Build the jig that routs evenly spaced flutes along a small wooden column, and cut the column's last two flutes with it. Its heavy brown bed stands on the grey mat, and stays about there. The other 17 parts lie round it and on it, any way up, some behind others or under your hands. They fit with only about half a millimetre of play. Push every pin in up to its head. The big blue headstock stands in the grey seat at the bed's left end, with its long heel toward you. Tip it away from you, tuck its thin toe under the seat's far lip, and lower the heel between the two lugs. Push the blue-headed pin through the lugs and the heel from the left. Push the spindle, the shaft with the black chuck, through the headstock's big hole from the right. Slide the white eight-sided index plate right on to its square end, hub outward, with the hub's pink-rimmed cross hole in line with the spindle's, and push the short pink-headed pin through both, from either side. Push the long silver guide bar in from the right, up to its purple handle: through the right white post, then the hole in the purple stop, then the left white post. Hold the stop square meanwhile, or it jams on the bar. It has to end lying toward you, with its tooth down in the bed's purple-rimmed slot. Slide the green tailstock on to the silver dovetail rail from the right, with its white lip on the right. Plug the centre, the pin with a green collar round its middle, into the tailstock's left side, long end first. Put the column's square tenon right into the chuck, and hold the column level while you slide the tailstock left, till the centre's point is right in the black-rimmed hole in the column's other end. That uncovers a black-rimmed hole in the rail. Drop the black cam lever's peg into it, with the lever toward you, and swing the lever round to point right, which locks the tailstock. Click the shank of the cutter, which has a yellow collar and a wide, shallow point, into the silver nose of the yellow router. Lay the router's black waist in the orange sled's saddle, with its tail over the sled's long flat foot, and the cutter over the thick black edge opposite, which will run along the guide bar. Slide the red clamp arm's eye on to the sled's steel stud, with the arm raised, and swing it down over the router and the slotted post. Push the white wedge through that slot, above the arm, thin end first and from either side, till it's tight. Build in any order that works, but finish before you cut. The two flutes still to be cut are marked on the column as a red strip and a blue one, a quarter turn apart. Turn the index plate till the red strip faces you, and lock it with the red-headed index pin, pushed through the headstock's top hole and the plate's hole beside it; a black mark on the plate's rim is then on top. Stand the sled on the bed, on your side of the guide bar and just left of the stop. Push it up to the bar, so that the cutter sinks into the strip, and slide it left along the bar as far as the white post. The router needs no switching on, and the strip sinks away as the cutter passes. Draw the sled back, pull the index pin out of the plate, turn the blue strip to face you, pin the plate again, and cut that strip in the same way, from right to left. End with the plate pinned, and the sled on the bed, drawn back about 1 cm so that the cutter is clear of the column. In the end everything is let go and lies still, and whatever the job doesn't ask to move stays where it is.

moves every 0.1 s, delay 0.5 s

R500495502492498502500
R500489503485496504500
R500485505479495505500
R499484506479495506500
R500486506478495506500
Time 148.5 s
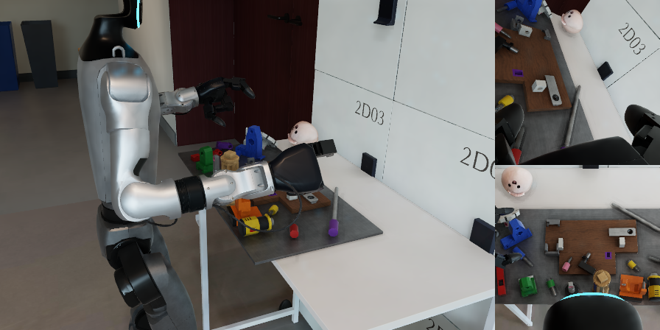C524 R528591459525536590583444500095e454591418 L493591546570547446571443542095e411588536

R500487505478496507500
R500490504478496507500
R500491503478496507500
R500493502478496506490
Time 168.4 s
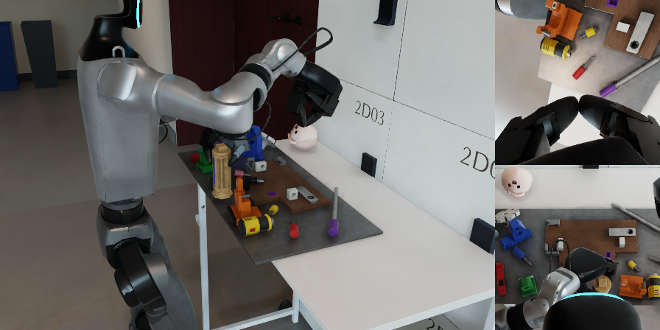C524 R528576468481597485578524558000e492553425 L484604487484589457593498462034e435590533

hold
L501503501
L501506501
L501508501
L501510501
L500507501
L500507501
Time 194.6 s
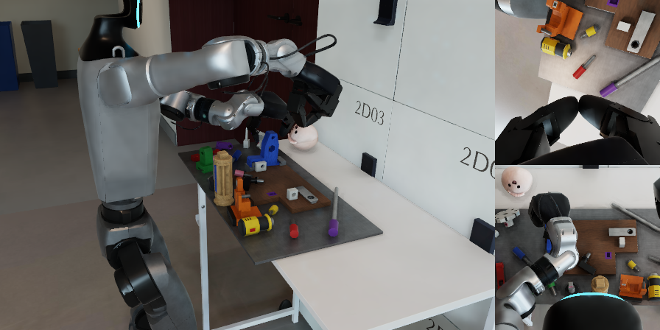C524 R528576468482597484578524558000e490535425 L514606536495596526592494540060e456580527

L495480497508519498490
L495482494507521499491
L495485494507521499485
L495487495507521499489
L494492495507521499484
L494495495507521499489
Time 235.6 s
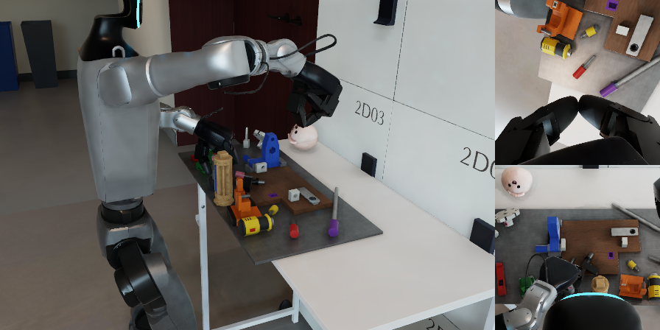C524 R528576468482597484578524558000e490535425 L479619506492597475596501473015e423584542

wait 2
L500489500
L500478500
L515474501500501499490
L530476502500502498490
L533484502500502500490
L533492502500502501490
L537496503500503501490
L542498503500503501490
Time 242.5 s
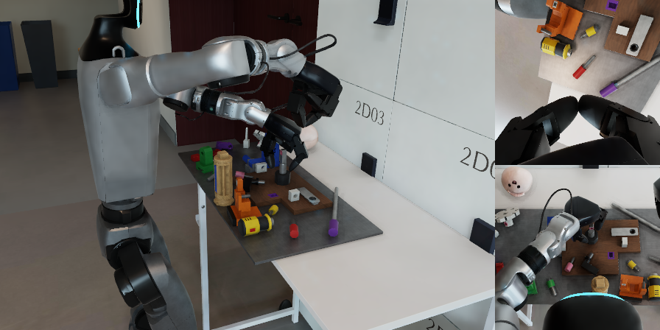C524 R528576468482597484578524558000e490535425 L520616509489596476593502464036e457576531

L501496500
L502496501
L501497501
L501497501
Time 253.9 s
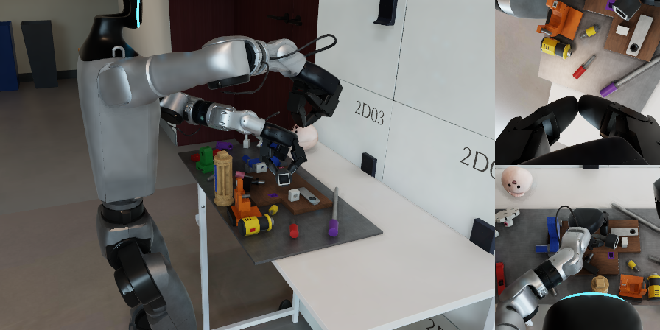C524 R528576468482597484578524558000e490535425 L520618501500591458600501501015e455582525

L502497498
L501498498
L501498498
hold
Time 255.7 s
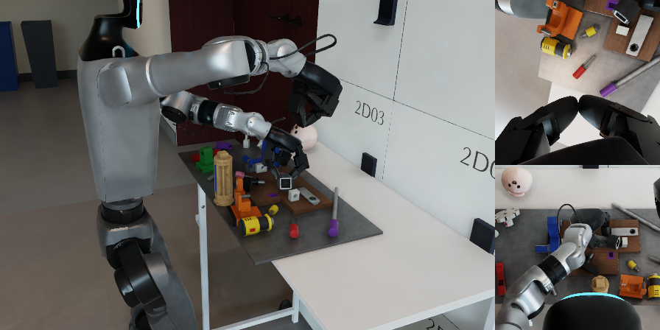C524 R528576468482597484578524558000e490535425 L520621500490589455599511500015e458580522

hold
L499501500500500501530
L500501500500500500530
L500500500500500500524
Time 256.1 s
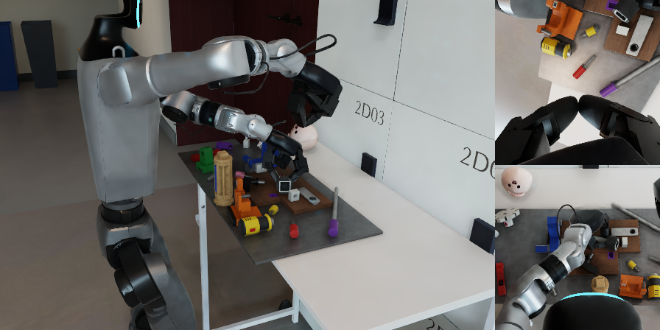C524 R528576468482597484578524558000e490535425 L520622501489589455599512500015e458580522

L500500500500500500516
L500500500500500500511
L500500500500500500508
L500500500500500500507
L500500500500500500506
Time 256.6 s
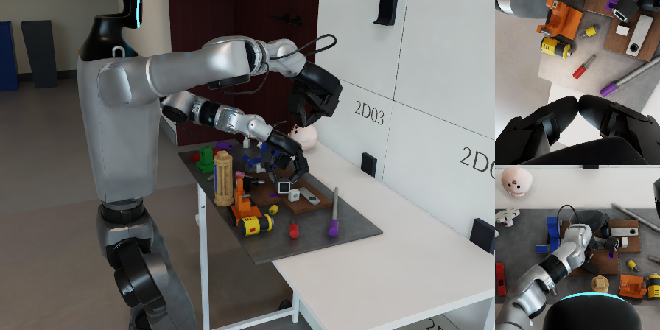C524 R528576468482597484578524558000e490535425 L520623500489589455599512500029e458580522

L500500500500500500505
L500500500500500500505
L497493502500500500505
L494487504500500500505
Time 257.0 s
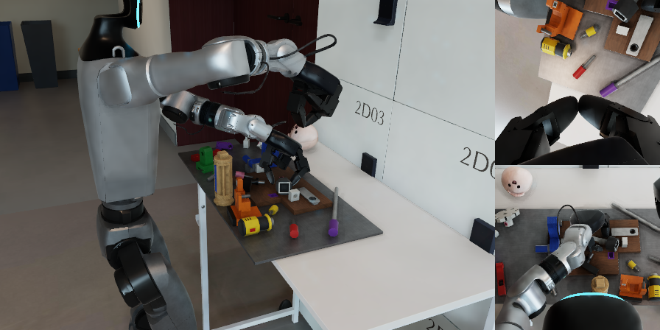C524 R528576468482597484578524558000e490535425 L520623500489589455599512500035e458580522

L492482505500500500505
L491482505
L494488504
L497494502
L499500502
L499501502
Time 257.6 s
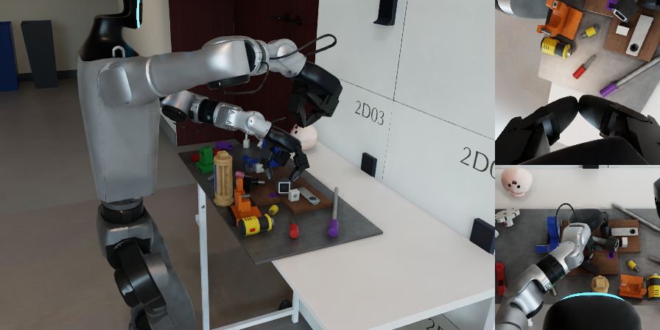C524 R528576468482597484578524558000e490535425 L519620501489589455599512500036e458580524

L499501502
L499501502
hold
hold
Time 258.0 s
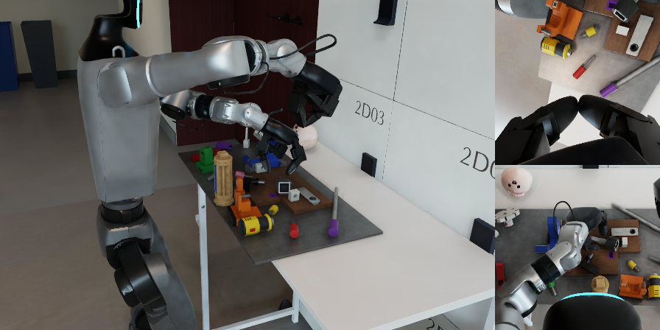C524 R528576468482597484578524558000e490535425 L517616502489589455599512499036e457580527

hold
hold
R501506511506501500514 L499485504501500500500
R502512522513501499511 L497470507502499499500
R502513526515501499509 L497465508
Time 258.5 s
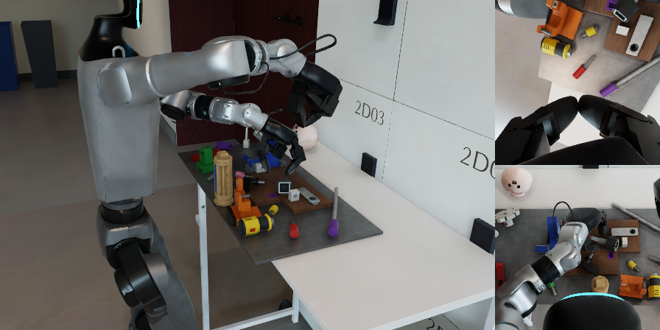C524 R528576468482597484578524558000e490535425 L517616502489589455599512500036e456580527

R503511527516502498517 L492472515504499496500
R503512528517503498517 L487481525507499496500
R502511524515503498514 L486486527508498495500
R502510522515505498521 L484489525508499496500
R502510521515506499519 L483489528508498495500
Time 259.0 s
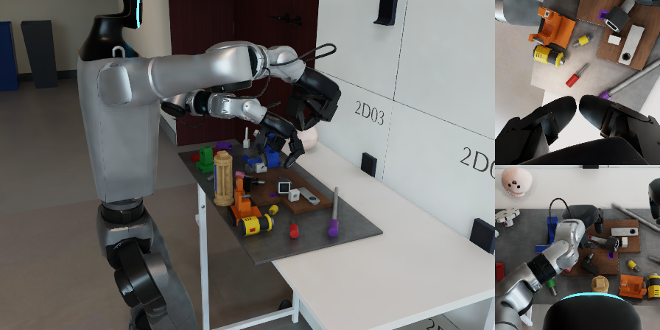C524 R528580473482598494578518560003e492538427 L516609504489590457599512501036e455578531

R501511520515506500516 L483489531509498495500
R501510518514507499522 L484486530509498494500
R500511516514509499520 L485483531509498494500
R499512515513509500516 L485483530508497494500
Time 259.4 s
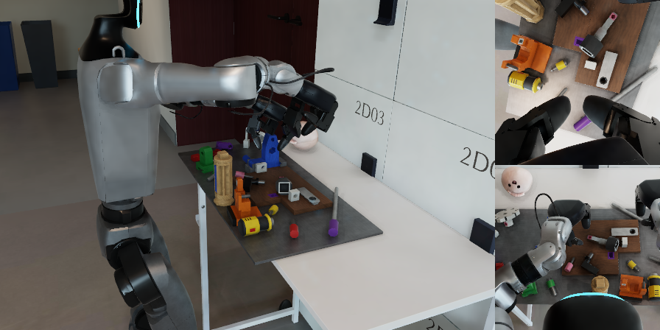C524 R529585481484598511581506559015e494545429 L511604513494593464600508504036e451576538

R499512511512510501522 L485481530508498494500
R499512510511511501520 L485479530508498494500
R498513508510512501516 L486477530508498494500
R497514506509512502522 L487477529507498494500
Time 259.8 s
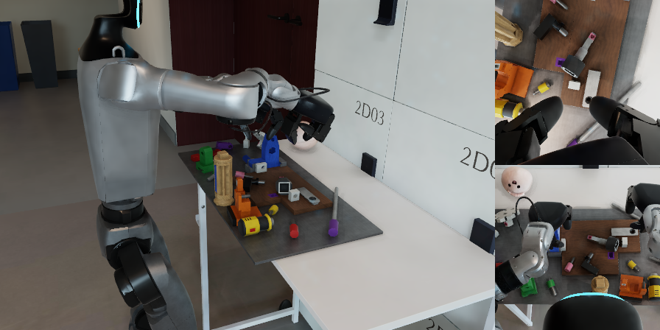C524 R529590487485595526584499554028e495552431 L505601524499597474600503507036e445574544

R496514503508513502519 L486476530507498494500
R496514502507513502516 L487477530507498494500
R494514500505513503511 L487477529507498494500
R494514498504512503509 L489479526507498495500
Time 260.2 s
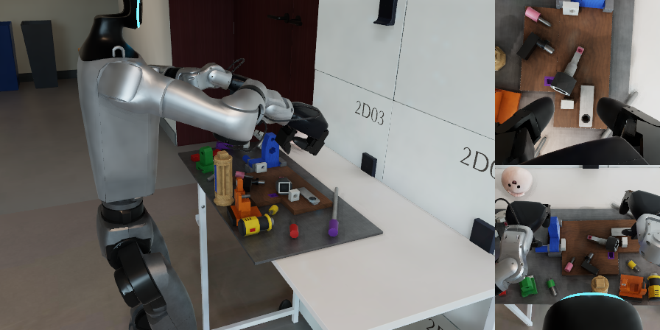C524 R528596491488591540591494542043e494561433 L499595535505599484600497509036e436570550

R494513496503510503507 L490480524506498495500
R495510497503508502506 L492483520505498495500
R497505499502505501506 L495488514503498496500
R495506500502505501505 L499492508501499497500
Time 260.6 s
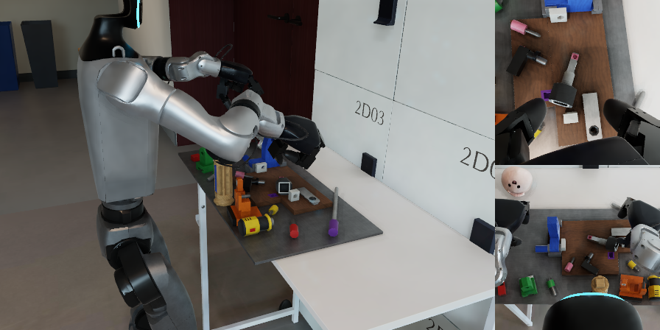C524 R526604492493586550597494525056e491570435 L493588546510599495599490511036e427564553

R494508499501505502505 L500495504
R493509499501505503505 L500497505
R494506499501505502505 L499498505
R494507499501504502505 L500499505
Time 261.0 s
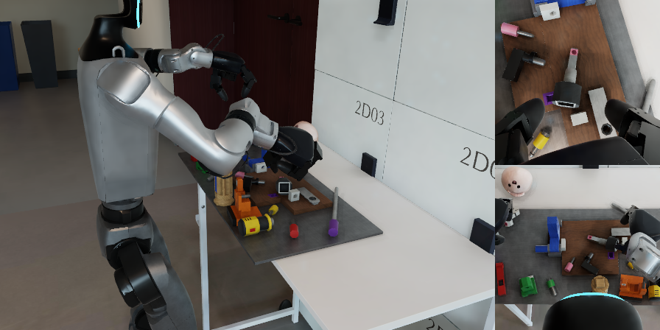C524 R525608490496585553599497514058e488576436 L490583552514599501598486512036e421561555

R494507499501504502505e497503500 L500499505
R494506499501503501505e498502499 L500499503
R493506501501502502505
R494503503501500501505
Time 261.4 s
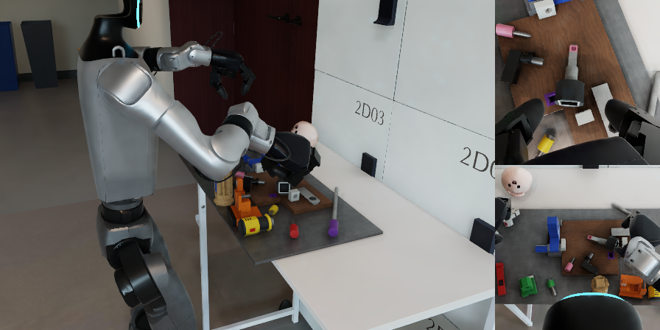C524 R524611489498584554600498507058e486579437 L490582552515599501598485511036e421560555

R495501503501499501505
R496500503501499501505
R496500503501498501505
R496500503501498500505
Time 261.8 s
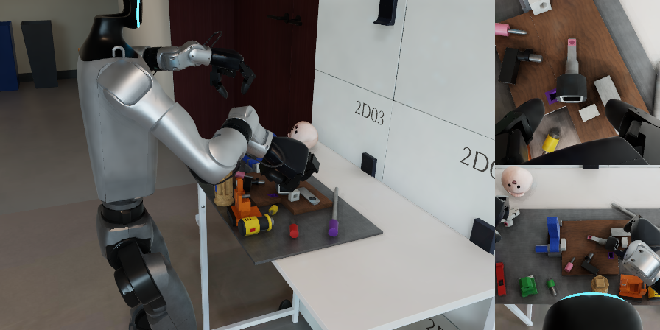C524 R523613488500584554600500500058e485581438 L490582553516599501598484512036e420560555

R496500503501498500505
R496500503500498500505
R497500502500499500505
R498501501500499500505
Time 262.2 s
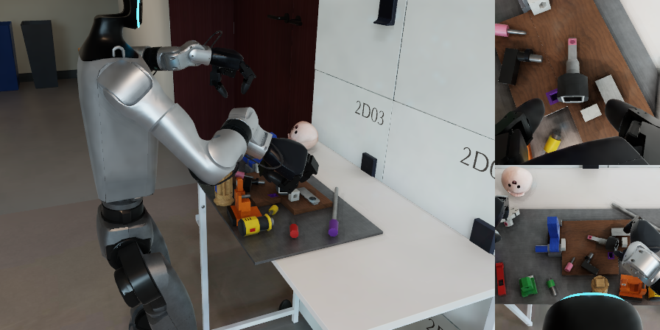C524 R523613488500584554600501499058e484581438 L490582553516599501598484512036e420560555

R499500501500500500505
R499500500500500500505
R500500500500500500505
R500500499500500500505
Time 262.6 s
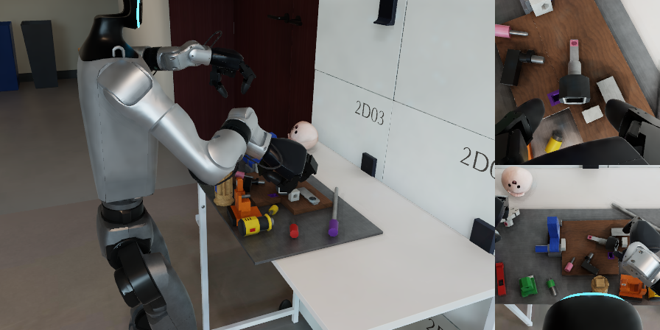C524 R522613488500584555600501500058e484581438 L490582553516599501598484512036e420560555

R501500499500500500505
R501500499500500500505
R500500500500500500505
R500500500500500500505
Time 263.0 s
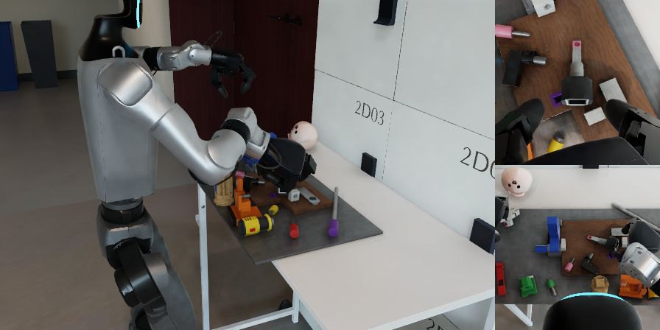C524 R522613489499584555600501500058e484581438 L490582553516599501598484512036e420560555

R500500500500500500505
R500506504500500500505
R500511507500501500505
R501512507499501500505
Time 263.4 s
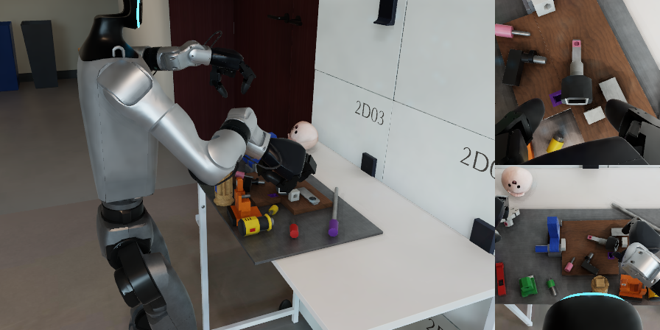C524 R522613488499584555600501500058e484581438 L490582553516599501598484512036e420560555

R502509505499501499505
R502508504499500499505
R502507505500500499505
R502505504500500499505
R501505504500500499505
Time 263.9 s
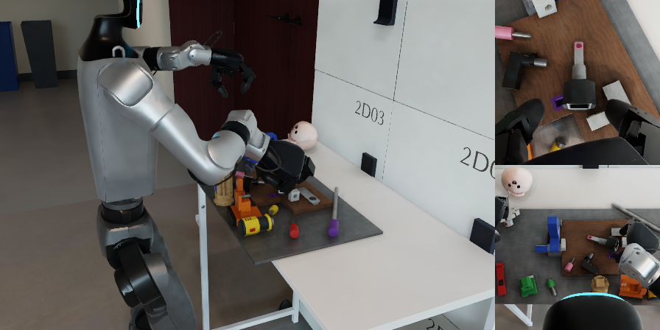C524 R521616490498583555600502500058e484582439 L490582553516599501598484512036e420560555

R501505505499500498505
R501506505499500498505
R501504503499500498505
R502501501500500498488
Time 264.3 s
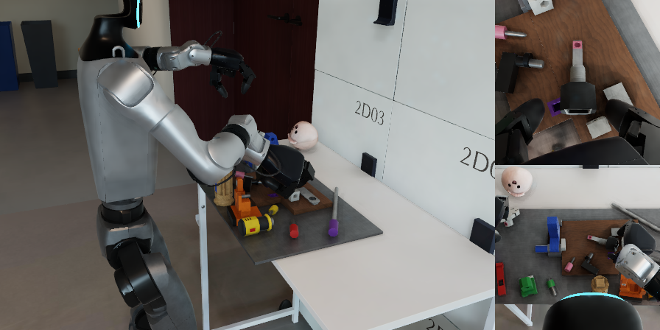C524 R521619491498583555600502500058e483582441 L490582553516599501598484512036e420560555

R501499501500499499488
R501499501500499499491
R501500500499500499495
hold
